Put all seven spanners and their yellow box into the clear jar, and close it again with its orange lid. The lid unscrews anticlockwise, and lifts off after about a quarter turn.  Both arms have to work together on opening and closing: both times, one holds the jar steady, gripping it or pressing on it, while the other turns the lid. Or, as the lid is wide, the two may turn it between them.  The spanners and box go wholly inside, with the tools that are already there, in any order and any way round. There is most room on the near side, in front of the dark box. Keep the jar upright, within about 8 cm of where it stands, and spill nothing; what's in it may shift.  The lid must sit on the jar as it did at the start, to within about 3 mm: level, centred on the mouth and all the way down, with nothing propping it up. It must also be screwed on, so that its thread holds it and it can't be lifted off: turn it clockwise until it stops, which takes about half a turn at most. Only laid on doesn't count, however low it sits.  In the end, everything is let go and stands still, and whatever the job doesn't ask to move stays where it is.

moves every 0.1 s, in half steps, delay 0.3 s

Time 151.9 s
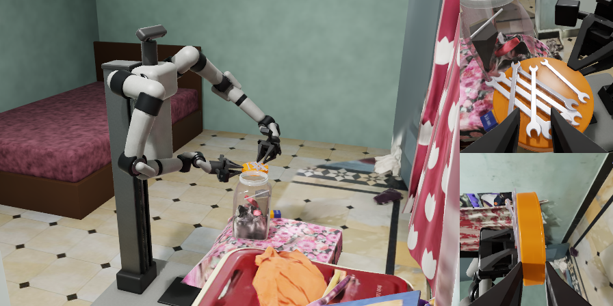C520 R515688728596516521484599497020e413654661 L533684736453546424415499552028e491609798

L497506499501500502471
L497506499501500502471
L499504498500500500485
L500502500500500500490
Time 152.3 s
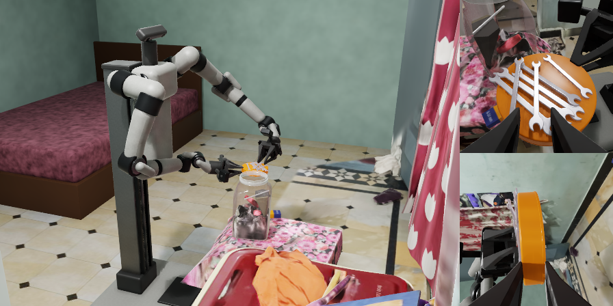C520 R515689728596516521484599497020e413654661 L534685736454546424414500551021e492610797

L500502500500500500490
L498502501500500500490
L498490501
L500478500
L502452499
L509434501
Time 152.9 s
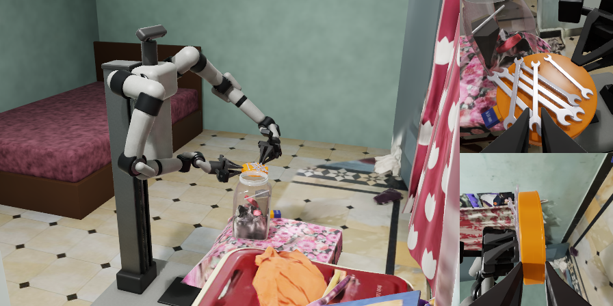C520 R515689728596516521484599498020e413654661 L534685736454546424414500552010e491610798

L517448500
L515476501
L506492498
L504496499
